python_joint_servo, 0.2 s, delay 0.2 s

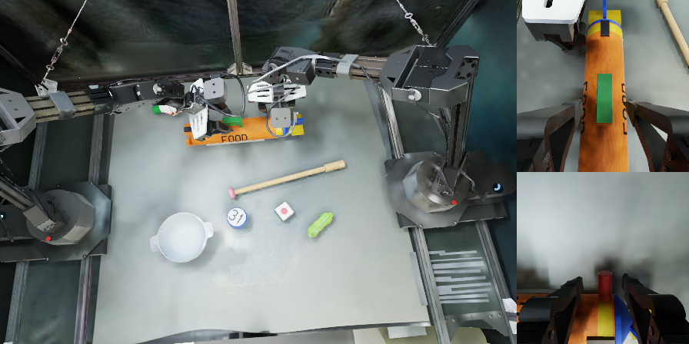R joints -36 27 -1 0 62 -126, 274 -93 38, 0 1 -100, 0 -100 -1, 44. L joints 37 12 26 -58 26 82, 220 40 91, 2 -69 -73, -100 -2 0, 45. Camera -181 -17 835, 32 -1 -95, -9 -100 -1
right.servo_j([-0.634, 0.478, -0.016, 0.008, 1.083, -2.193])
right.gripper.move(0.044)
left.servo_j([0.639, 0.212, 0.448, -1.008, 0.456, 1.424])
left.gripper.move(0.045)

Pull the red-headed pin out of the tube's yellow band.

right.servo_j([-0.634, 0.481, -0.016, 0.008, 1.083, -2.193])
right.gripper.move(0.000)
left.gripper.move(0.001)
